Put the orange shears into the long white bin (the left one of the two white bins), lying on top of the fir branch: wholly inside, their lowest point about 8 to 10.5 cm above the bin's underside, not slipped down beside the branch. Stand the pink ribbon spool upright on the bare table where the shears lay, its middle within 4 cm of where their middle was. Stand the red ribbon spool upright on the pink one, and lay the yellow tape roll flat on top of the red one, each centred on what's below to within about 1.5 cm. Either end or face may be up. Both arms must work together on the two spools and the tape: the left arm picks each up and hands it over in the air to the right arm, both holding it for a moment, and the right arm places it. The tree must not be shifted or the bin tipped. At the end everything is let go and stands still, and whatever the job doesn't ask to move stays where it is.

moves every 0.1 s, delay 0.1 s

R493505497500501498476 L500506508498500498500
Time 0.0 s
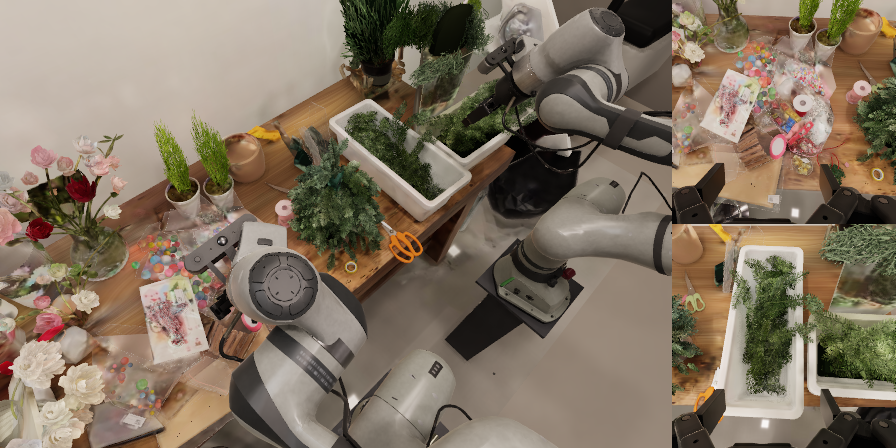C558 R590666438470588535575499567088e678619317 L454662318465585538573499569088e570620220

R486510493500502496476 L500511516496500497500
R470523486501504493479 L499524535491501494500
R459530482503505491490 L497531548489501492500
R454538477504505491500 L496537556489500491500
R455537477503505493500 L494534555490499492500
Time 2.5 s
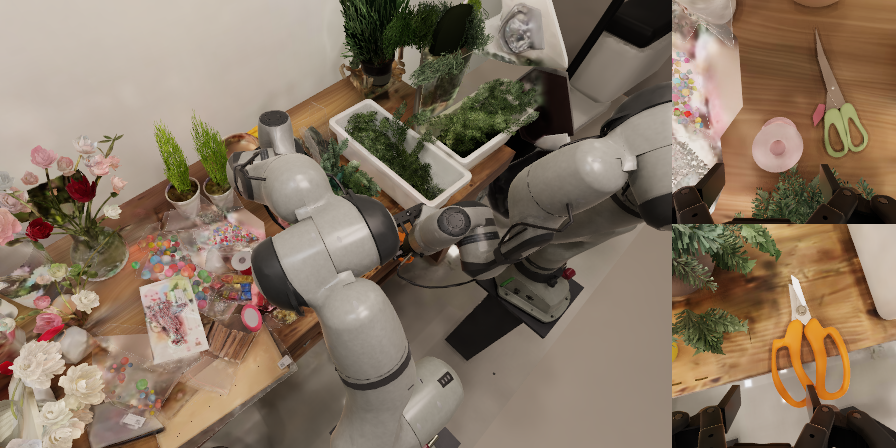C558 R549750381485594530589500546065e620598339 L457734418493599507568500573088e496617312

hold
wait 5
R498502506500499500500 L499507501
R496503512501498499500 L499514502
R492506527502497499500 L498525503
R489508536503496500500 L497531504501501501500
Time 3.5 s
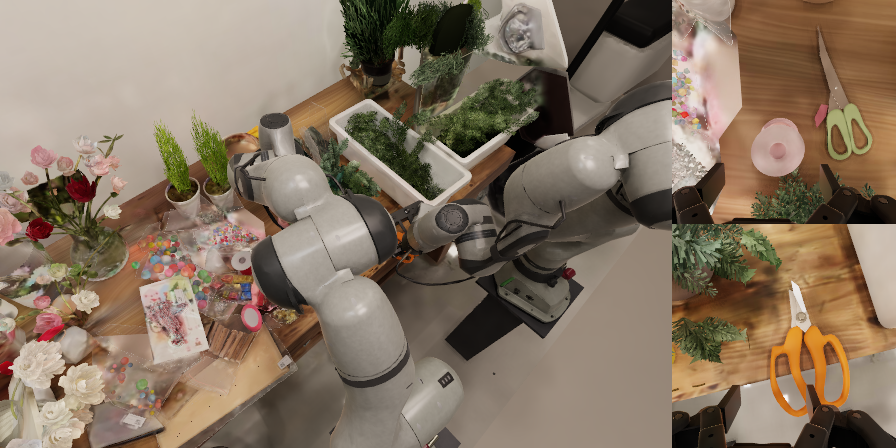C558 R548751384485594530588499548065e617599341 L457738419493600506568500574088e495619313

R489510542504495500500 L497529504
R490511539504495500500 L498523504
R492512529503496499500 L498513503
R495514523502497499500 L498508502
R499516513 L499503501500500500460
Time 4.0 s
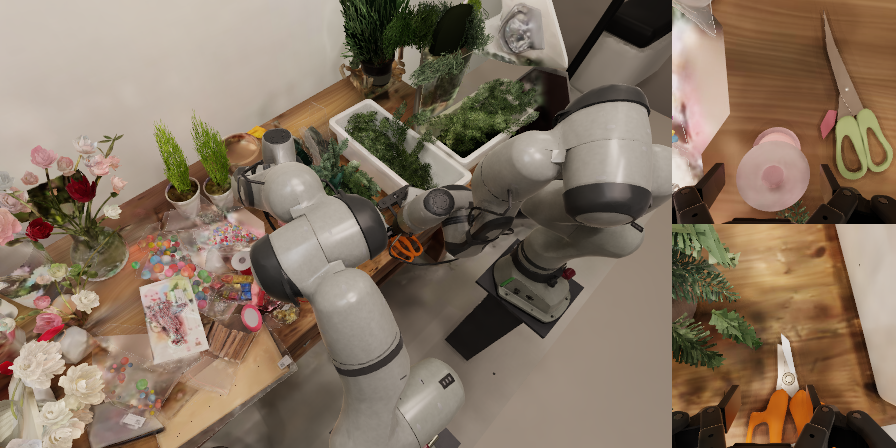C558 R543756403483592534584495554065e600605345 L456750420492599507568501573088e493625318

R501516507 L500499501500500500460
R502513502 L500498501500500500460
R501509501 L500499499500500500460
R500504501 L500500499500500500460
R501502501 L500500499500500500460
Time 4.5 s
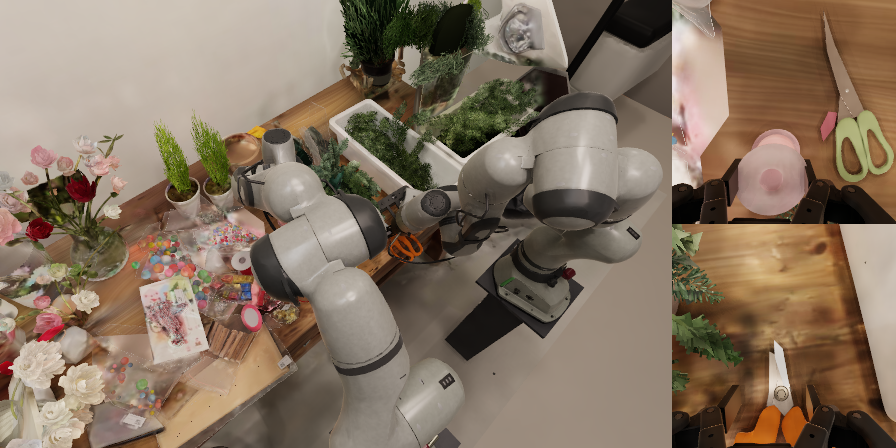C558 R544761406483592534583495555065e593608347 L456750420492599507568501573059e493626318

R501502499 L500500499500500500460
R501502499 L500500499500500500460
R501502499
R501502500
R501502500
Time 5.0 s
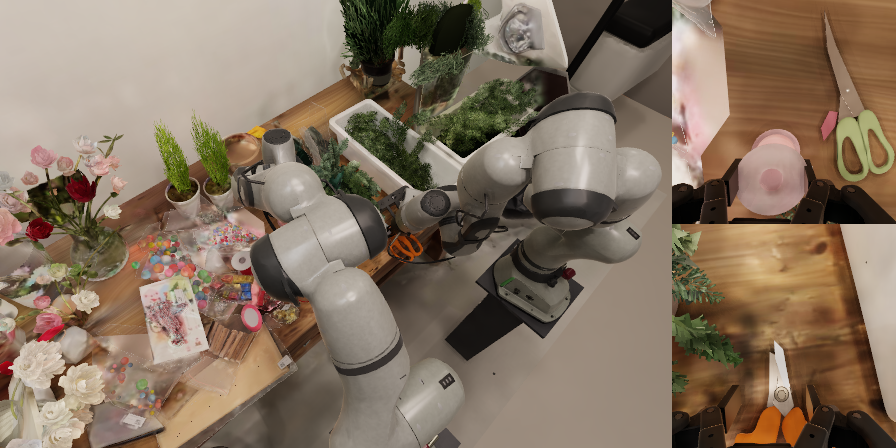C558 R544761406483592534583495555065e593609347 L456750420492599507568501573059e493625318

hold
hold
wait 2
R501501501501500501500
R501502502
R502503501
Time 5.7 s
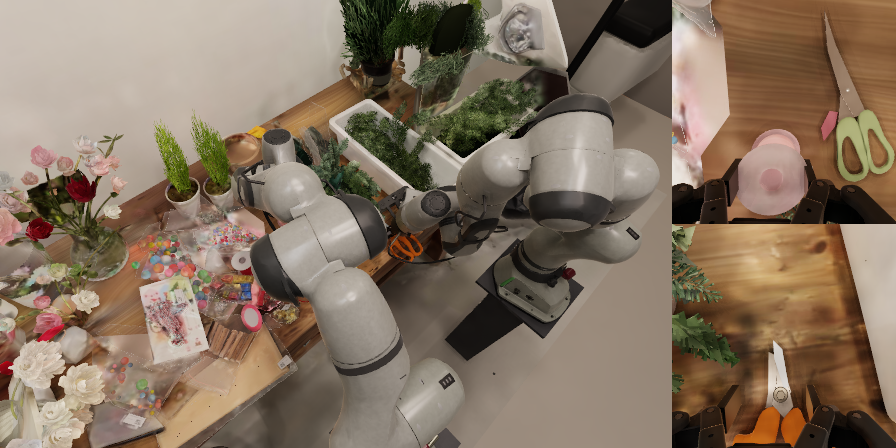C558 R544762406482592535583495555065e592609346 L456750420492599507568501573059e493625318

R500502500
R500502500
R500502501
R500503500
R500502500
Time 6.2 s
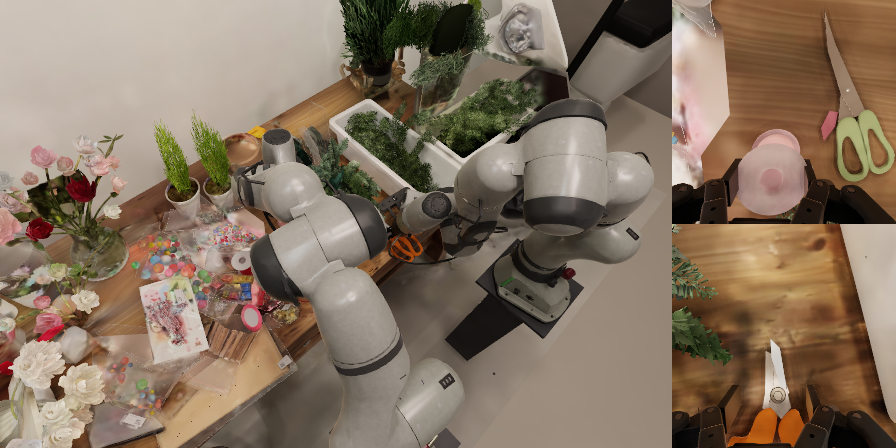C558 R544763406482592535584495555065e590611346 L456750420492599507568501573059e493625318

R500502500
R500503500
R500500500
hold
R501499500
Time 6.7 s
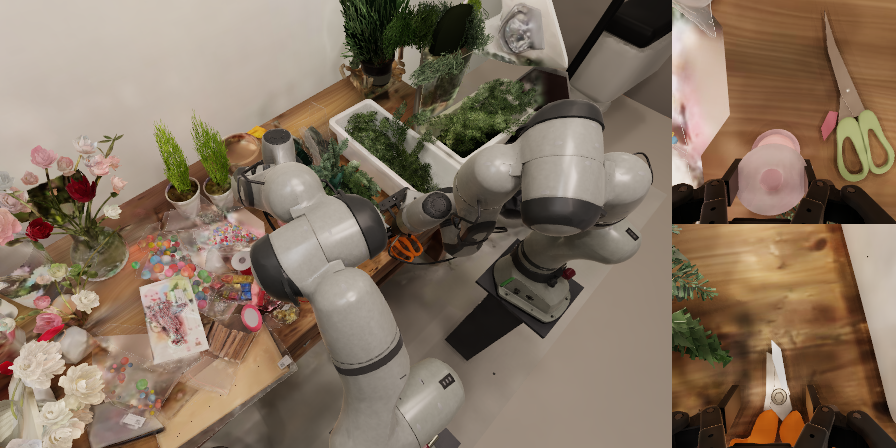C558 R544763406482592535584496555065e590611346 L456750420492599507568501573059e493625318

R501498500
R501498500
R501496499500500500460
R501495499500500500460
R501496499500500500460
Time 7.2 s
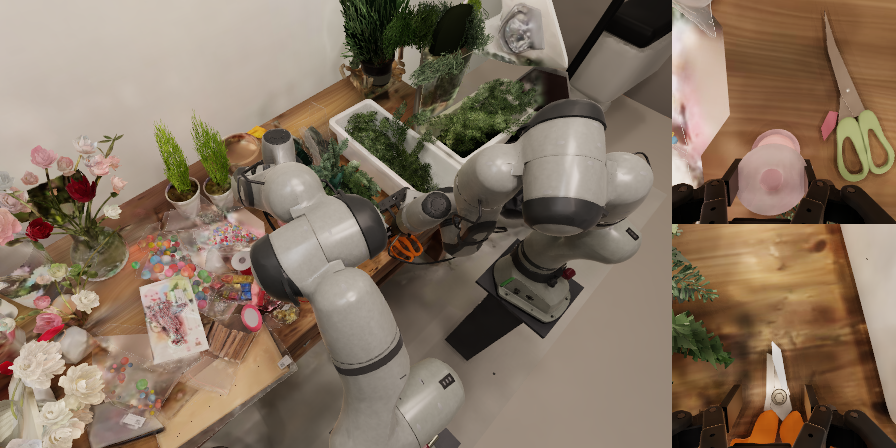C558 R544762406482592535584496555052e591611346 L456750420492599507568501573059e493625318

R501498500500500500460
R501499500500500500460
R501499500500500500469
R501499500500500500478
R500499500500500500478
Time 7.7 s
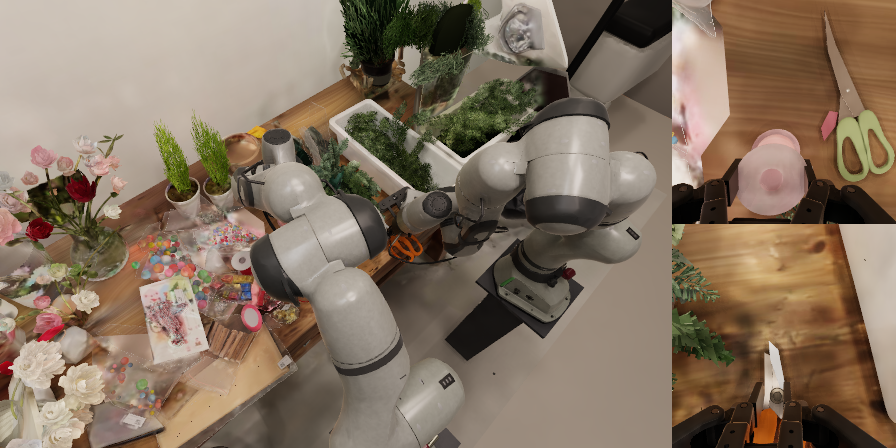C558 R544762406482592535584496555022e591610346 L456750420492599507568501573059e493625318

R500499500500500500479
hold
hold
R498494496 L501492500
R497489493 L502484500501499499490
R492476492500500501490 L499470495500497497490
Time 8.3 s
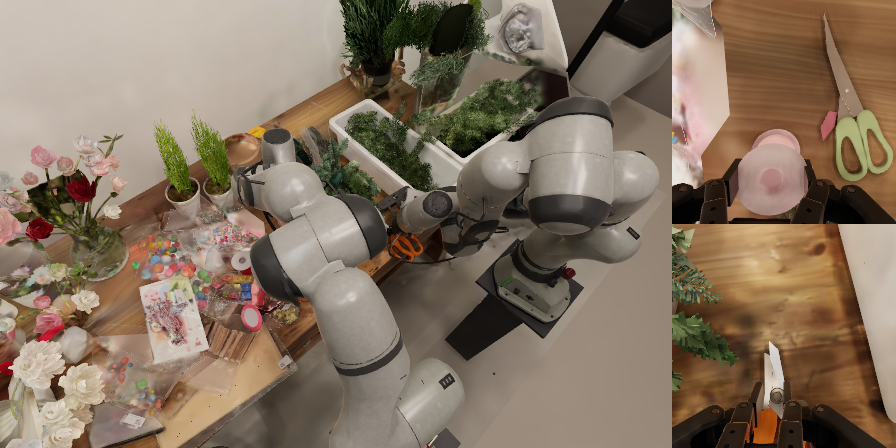C558 R543760405481592535584496555022e594609345 L456748420492599507568500573059e493624317

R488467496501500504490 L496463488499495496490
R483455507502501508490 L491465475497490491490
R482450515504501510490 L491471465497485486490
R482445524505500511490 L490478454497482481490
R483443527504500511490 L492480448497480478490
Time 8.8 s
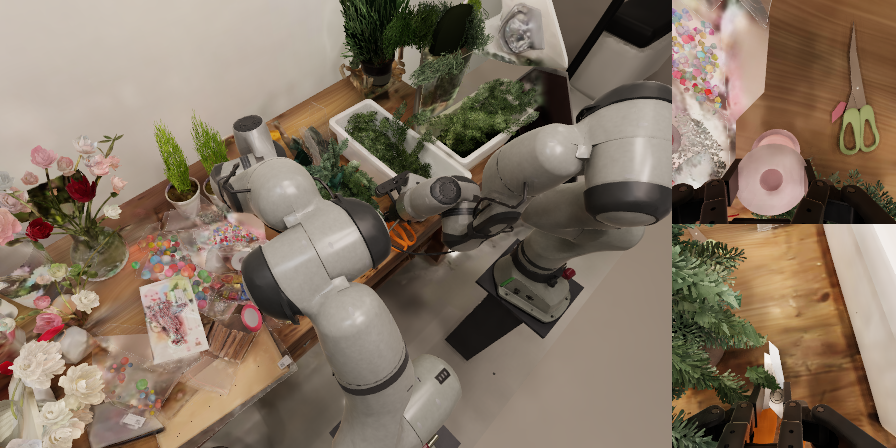C558 R534737409469586540584506554022e612600344 L451731406511599504548491587058e492615306

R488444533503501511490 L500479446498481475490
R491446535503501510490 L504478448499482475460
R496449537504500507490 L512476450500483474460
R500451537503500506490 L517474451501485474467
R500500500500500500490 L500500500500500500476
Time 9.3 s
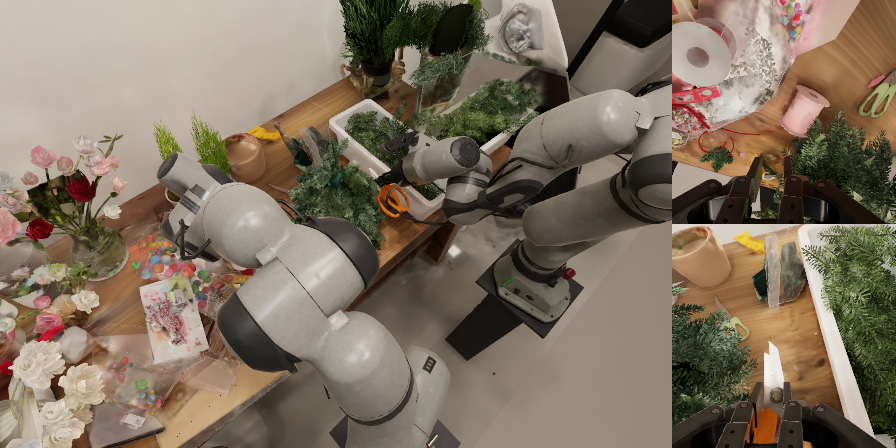C558 R531710428456578545583516553022e627595346 L454719378553584512509480598015e488609293

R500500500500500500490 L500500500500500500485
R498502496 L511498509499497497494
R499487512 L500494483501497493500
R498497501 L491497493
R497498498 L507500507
